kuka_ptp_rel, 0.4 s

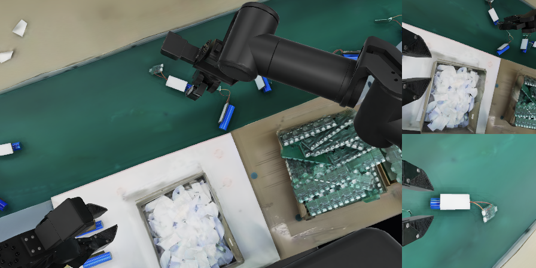R joints -68 -13 76 -61 -60 65 4, 552 -17 38, 20 23 -95, 75 -66 0, 39. L joints 32 62 38 -154 13 60 -78, 271 253 262, 13 -49 -86, -96 -26 0, 33. Camera 192 94 1030, 22 -8 -97, -33 -94 0

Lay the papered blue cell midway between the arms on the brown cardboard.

R: PTP_REL {A1 0.42, A2 2.27, A3 1.54, A4 4.40, A5 1.88, A6 -2.78, A7 2.19}
R: GRIP(38.1)
L: GRIP(33.4)
